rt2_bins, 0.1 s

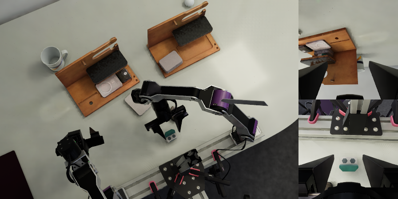R 127 -21 87, -69 -2 -72, -3 100 1, 61. L 266 287 173, 70 -13 -71, 19 98 0, 74. Camera -22 148 1407, 23 -11 -97, -44 -90 0

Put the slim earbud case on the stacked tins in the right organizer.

0 128 128 128 128 128 128 82 128 128 128 128 128 128 39
